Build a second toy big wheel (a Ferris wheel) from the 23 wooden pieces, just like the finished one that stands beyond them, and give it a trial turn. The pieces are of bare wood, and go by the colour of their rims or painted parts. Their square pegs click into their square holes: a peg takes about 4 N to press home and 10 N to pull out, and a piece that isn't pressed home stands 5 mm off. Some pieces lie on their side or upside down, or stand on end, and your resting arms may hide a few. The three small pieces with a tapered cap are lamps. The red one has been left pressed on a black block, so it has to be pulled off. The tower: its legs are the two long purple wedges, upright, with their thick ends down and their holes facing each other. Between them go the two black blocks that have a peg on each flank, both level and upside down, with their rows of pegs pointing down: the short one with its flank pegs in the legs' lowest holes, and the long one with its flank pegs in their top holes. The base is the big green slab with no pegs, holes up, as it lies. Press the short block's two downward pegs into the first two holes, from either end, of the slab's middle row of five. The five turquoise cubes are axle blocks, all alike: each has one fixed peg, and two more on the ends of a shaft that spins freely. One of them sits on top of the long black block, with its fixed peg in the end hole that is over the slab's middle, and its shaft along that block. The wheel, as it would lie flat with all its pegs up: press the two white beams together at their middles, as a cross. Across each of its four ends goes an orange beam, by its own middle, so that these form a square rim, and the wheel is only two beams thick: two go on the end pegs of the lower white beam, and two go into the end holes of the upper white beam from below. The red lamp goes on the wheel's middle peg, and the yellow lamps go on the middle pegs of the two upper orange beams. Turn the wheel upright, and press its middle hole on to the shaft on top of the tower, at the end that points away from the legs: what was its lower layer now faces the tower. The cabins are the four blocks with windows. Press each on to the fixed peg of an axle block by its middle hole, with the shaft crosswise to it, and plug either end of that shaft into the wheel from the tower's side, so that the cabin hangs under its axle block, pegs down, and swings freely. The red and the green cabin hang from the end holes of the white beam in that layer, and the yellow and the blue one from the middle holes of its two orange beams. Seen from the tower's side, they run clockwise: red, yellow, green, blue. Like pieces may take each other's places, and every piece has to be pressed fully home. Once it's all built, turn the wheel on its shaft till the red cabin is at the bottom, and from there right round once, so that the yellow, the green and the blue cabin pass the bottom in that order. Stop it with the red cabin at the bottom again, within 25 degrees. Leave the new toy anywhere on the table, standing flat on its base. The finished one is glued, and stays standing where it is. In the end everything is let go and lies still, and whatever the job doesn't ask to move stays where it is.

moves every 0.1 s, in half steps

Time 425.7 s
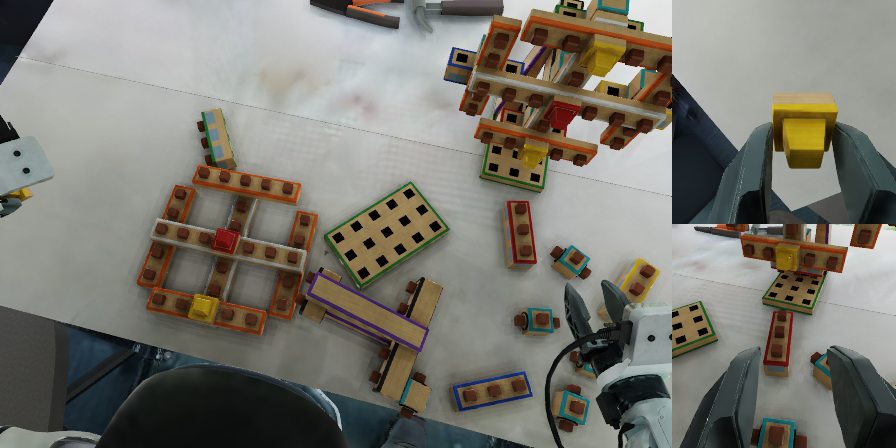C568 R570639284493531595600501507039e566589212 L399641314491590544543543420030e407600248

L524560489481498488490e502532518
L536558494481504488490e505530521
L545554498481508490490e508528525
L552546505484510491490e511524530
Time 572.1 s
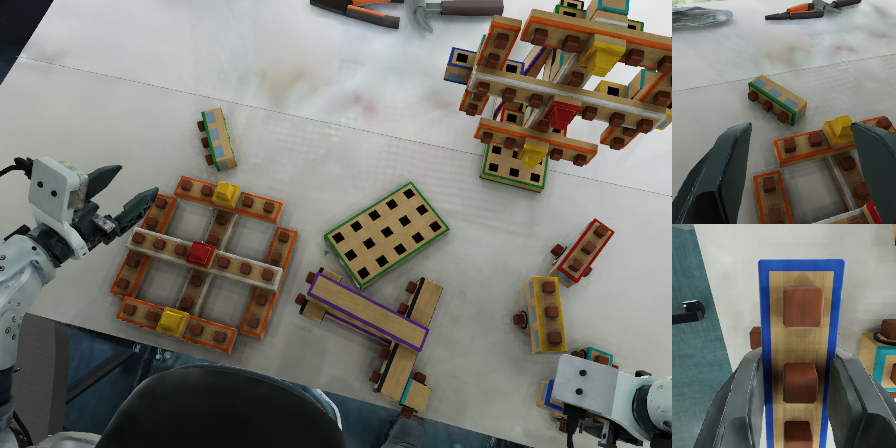C568 R574662250482598505537502593033e567600208 L438636317550530581585498448056e412632235

R502500500500500498525
R502492500500500498520
R504480501
R512450510
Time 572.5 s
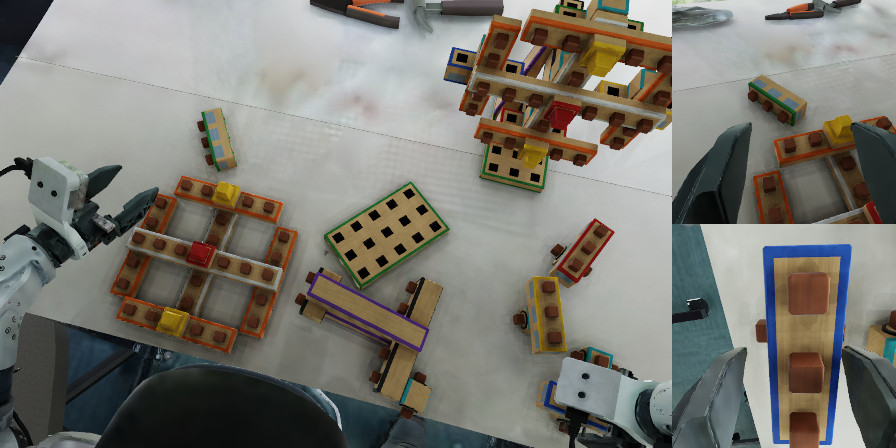C568 R575661249482598503539504592055e567599208 L438636317550530581585498448056e412632235

R516424519506502499500
R528426543511510495491
R537440564517518492491
R541456567515524493494
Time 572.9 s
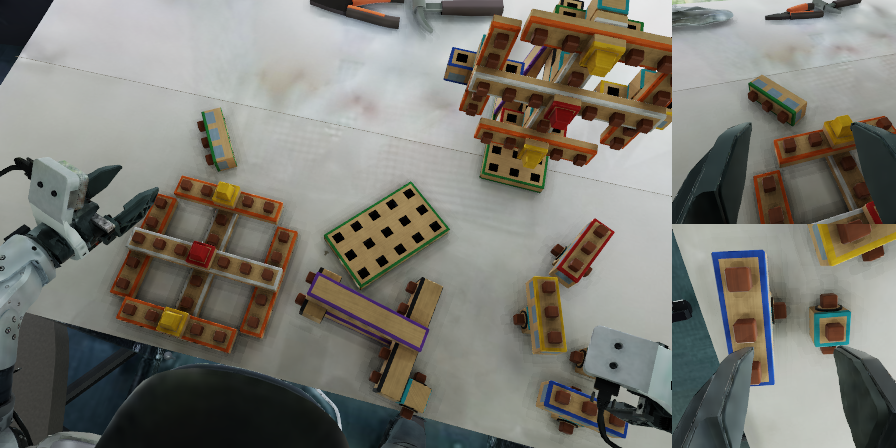C568 R579649258486598513543494590046e567595211 L438636317550530581585498448056e412632235

R538502543502516498500
R536538523492504500500
R533548511487496497500
R526528498489496494500
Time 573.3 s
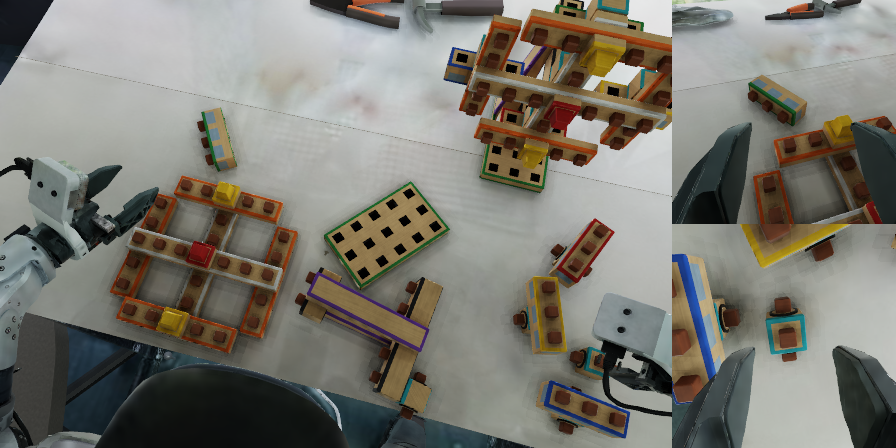C568 R583653265485598514545494589045e568604218 L438636317550530581585498448056e412632235

R515522495491492498500
R507522492494488499500e499498515
R502522498496486501500e499498515
R501518496496488501500
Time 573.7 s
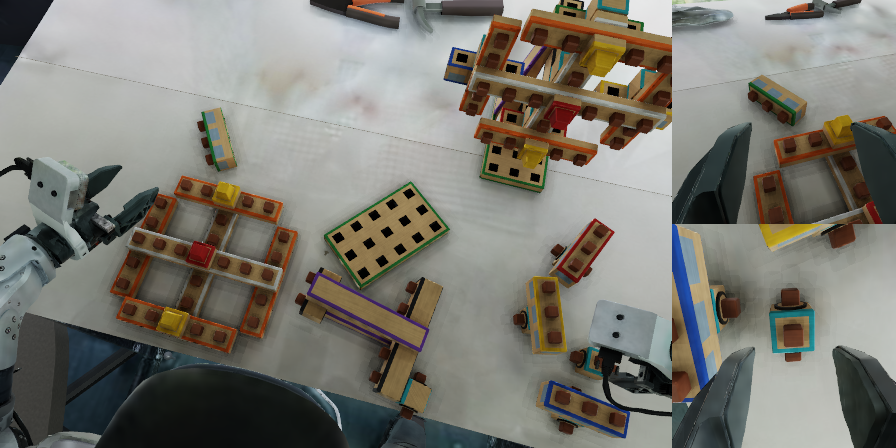C568 R584658264485598508540499592045e568606221 L438636317550530581585498448056e412632235

R500516500498490502500
R498514502498492502500
R502510502498492500500
R502510500498492500500
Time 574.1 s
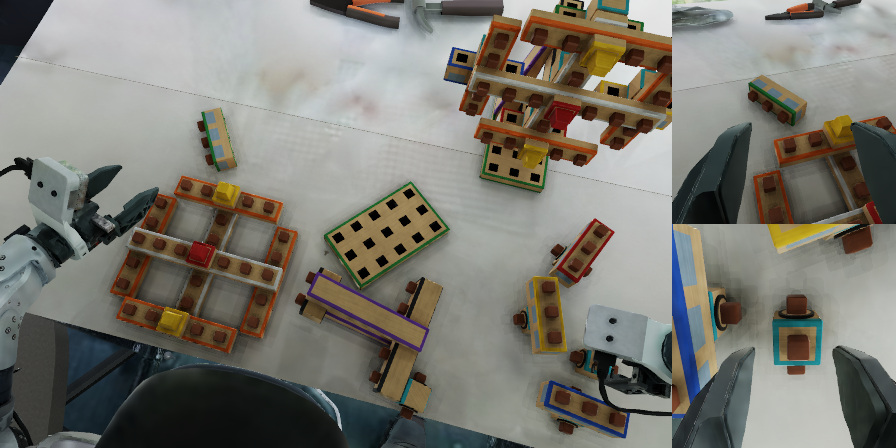C568 R584661264482598506536501593045e568607223 L438636317550530581585498448056e412632235

R502506502498492498500
Re500490508
R503496503e501488504
hold
